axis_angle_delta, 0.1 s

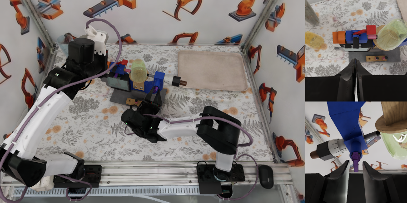R 302 -22 201, 97 -19 -16, 24 89 38, 23. L 342 170 322, 83 -24 -51, -27 -96 1, 0. Camera -172 7 954, 49 -2 -87, -1 -100 2

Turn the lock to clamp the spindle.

right position: 0.0 0.0 0.0; rotation: -0.92 0.01 -0.40 0.9; gripper: 0.0
left position: 0.0 0.0 0.0
